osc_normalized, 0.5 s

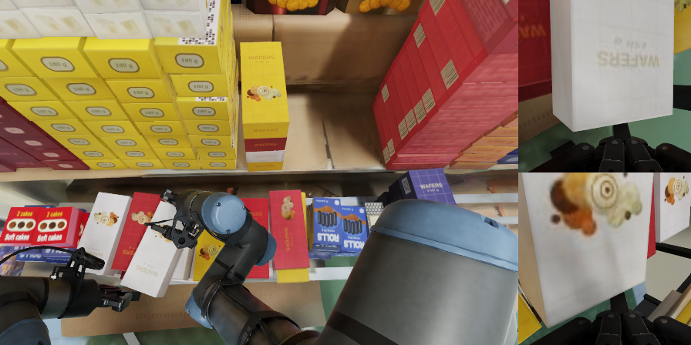R 515 219 -3, 33 54 -77, 26 73 63, 1. L 276 302 -16, 0 -52 -85, -30 -81 50, 0. Camera 274 2 751, 39 -2 -92, -3 -100 1

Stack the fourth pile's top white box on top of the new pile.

[0.006, -0.001, -0.024, 0.000, 0.000, 0.000, 1.00, 0.003, 0.000, -0.028, 0.000, 0.000, 0.000, 1.00]
